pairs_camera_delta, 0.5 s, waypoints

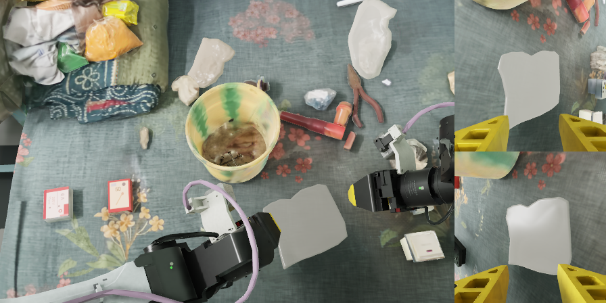R 231 74 787, -65 17 74, 76 1 66, 38. L 52 131 763, 48 -21 85, 71 -48 -52, 38. Camera 875, -5 -37 -93

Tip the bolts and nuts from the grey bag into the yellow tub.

done
